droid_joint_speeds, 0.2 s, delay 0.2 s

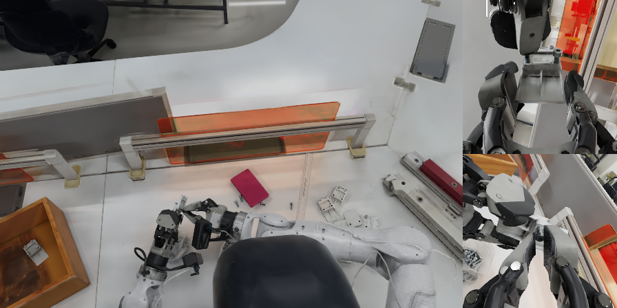R joints -16 -61 -5 -99 -61 9 1, 441 145 303, 41 90 -10, 74 -27 61, 8. L joints 102 -75 -85 -106 157 20 20, 437 180 279, 86 -43 27, 20 -20 -96, 48. Camera 59 38 1257, 50 -3 -87, -10 -99 -2

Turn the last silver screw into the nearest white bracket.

[-0.34, 0.02, 0.42, 0.02, 1.40, -0.29, -0.04, 1.00, -0.02, 0.04, -0.01, 0.01, -0.07, -0.02, 0.06, 0.96]
